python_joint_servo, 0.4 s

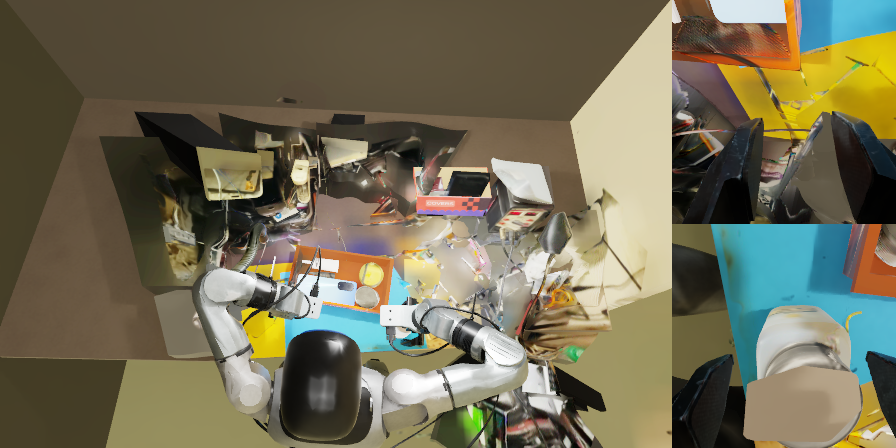R joints -69 -87 91 -34 35 31 35, 183 -172 56, 0 25 -97, 100 -1 -1, 75. L joints -119 48 -111 -40 -92 73 11, 227 133 102, 29 20 -94, -95 18 -26, 35. Camera -12 -14 1113, 40 2 -92, 5 -100 0
right.servo_j([-1.200, -1.521, 1.584, -0.596, 0.613, 0.536, 0.614])
right.gripper.move(0.075)
left.servo_j([-2.072, 0.832, -1.936, -0.692, -1.604, 1.265, 0.197])
left.gripper.move(0.035)

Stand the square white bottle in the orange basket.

right.servo_j([-1.198, -1.520, 1.586, -0.596, 0.610, 0.535, 0.610])
right.gripper.move(0.036)
left.servo_j([-2.079, 0.845, -1.951, -0.731, -1.641, 1.250, 0.221])
